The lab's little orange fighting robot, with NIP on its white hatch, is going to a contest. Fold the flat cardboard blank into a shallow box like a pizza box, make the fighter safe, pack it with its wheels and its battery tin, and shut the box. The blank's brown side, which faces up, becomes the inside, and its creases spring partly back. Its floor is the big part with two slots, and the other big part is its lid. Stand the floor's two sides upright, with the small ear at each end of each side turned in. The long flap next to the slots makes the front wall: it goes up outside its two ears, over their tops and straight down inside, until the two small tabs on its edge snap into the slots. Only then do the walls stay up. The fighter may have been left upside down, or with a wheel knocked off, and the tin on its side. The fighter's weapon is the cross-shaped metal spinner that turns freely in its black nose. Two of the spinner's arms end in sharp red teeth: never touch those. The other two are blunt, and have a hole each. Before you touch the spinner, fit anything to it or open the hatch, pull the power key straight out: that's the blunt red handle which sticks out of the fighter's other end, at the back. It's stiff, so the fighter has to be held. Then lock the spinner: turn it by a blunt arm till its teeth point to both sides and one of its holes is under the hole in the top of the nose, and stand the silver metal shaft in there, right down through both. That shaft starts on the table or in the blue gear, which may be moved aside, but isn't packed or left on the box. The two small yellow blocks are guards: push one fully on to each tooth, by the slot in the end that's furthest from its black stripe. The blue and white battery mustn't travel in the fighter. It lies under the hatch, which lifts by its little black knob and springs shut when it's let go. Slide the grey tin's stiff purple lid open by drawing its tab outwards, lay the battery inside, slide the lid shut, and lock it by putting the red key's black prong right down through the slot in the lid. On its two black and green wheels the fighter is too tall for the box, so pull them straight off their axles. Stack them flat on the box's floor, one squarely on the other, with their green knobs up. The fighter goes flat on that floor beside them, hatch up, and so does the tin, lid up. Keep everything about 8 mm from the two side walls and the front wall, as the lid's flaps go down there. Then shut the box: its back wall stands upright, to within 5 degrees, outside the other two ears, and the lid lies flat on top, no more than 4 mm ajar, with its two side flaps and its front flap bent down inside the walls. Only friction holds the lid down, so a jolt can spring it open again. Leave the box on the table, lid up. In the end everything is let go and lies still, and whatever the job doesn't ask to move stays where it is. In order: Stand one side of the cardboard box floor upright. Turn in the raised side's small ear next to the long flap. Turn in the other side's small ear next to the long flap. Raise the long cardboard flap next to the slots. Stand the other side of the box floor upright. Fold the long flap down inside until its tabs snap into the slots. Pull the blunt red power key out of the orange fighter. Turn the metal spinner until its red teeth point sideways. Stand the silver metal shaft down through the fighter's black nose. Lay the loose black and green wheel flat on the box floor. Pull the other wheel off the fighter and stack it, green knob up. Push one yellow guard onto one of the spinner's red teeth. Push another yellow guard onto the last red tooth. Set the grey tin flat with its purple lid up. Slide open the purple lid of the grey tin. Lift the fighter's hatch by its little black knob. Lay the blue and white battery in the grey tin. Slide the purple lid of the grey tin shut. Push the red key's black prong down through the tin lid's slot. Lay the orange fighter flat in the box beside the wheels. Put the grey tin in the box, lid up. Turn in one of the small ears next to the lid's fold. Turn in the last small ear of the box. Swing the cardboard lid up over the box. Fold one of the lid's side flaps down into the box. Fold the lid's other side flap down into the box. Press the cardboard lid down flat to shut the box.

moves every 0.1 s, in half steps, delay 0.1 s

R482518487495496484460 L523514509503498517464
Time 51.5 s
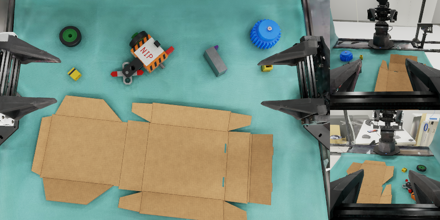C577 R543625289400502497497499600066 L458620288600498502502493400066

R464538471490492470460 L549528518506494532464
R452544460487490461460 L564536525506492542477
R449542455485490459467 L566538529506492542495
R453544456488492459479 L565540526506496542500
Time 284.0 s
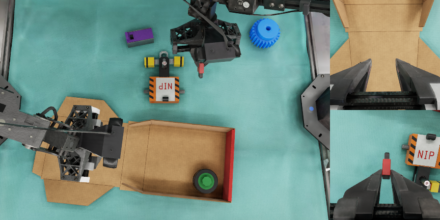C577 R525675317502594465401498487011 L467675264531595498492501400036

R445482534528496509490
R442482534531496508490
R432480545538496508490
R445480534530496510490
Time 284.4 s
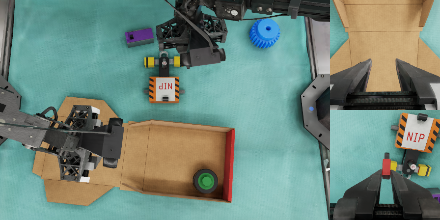C577 R516674323501599483401498484011 L467675264531595498492501400036

R441478533532496511490
R432476545539496511490
R445478534530498510490
R441478533532496511490
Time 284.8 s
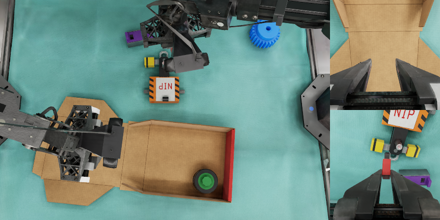C577 R507673329499600502402499480011 L467675264531595498492501400036

R431476543539494511490
R444478536530496510490
R441484533532496511490
R432490542538496513490
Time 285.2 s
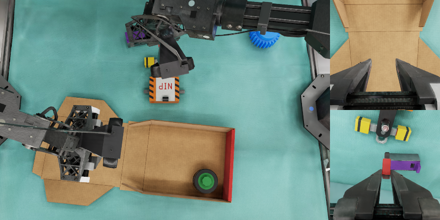C577 R499672334496598520403501477011 L467675264531595498492501400036

R445488534531496513490
R447488528529494511490
R446490532529496511490
R447494531527496510490
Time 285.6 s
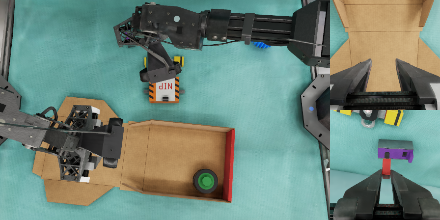C577 R491675339493593536403503474011 L467675264531595498492501400036

R461486523520498510490
R465484521517498510490
R466482519514498511490
R467484518514498511490
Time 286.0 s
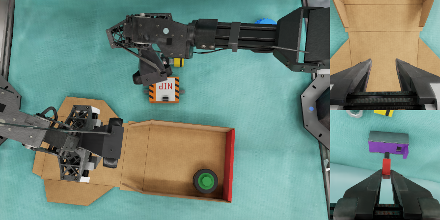C577 R487677342492589544404504473011 L467675264531595498492501400036

R468480516514498511490
R471478516513498509490
R472478514513498509490
R471478513513498509490
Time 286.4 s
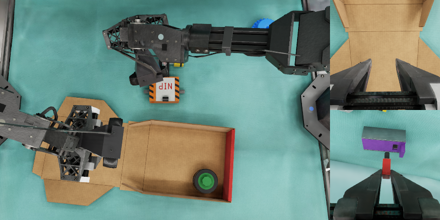C577 R484679344490586550404505472011 L467675264531595498492501400036

R473478513510498510490
R477474511508498509490
R481472509506500509490
R482470507504500508490
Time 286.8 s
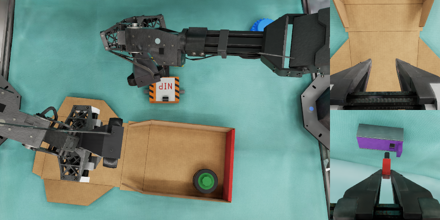C577 R482680345489584553404506471011 L467675264531595498492501400036

R485470507504500508490
R486472505504500508490
R486470505504500508490
R488474503502500507490
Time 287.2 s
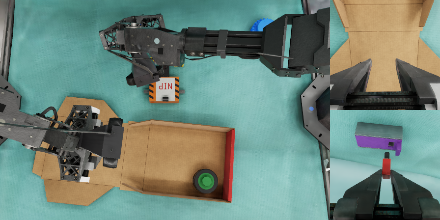C577 R481680345489584554404505472011 L467675264531595498492501400036

R493480502501500506490
R496484502
R498488503
R499488502
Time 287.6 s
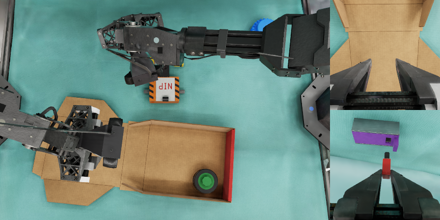C577 R480679345487583554404504471011 L467675264531595498492501400036

R499490502
R499490502
R499490502
R500494500
R500496503
